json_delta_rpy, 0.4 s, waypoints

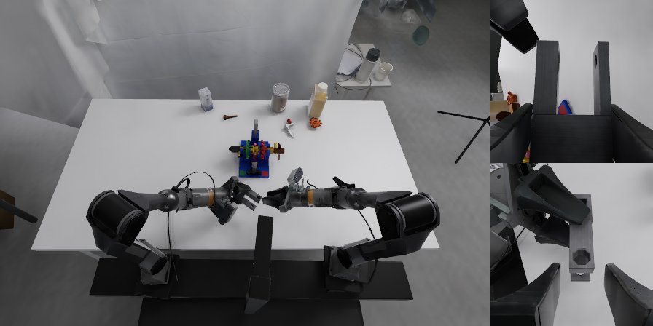R 187 -60 122, 19 88 -43, 73 -43 -54, 36. L 208 27 97, 29 -80 -52, -36 41 -84, 54. Camera -173 38 927, 52 -2 -85, -1 -100 2

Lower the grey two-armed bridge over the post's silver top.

{"right": {"position": {"x": 13.6, "y": 39.3, "z": -17.1}, "rotation": {"roll": -0.2, "pitch": -0.5, "yaw": -0.5}, "grip": 0.35}, "left": {"position": {"x": 0.5, "y": -0.4, "z": 0.7}, "rotation": {"roll": -0.1, "pitch": -0.1, "yaw": 0.0}, "grip": 0.11}}
